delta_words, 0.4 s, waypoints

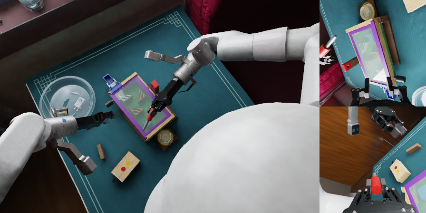R -23 703 175, -64 13 -76, -36 82 44, 19. L -177 727 154, 56 77 31, -72 64 -28, 34. Camera 916, 0 97 26, 100 0 0

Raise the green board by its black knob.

R right 42 down 20 away 45 tipnear 14 cw 9 tipright 9 close 14 L left 17 down 34 away 18 tipnear 11 ccw 23 tipright 12 open 1
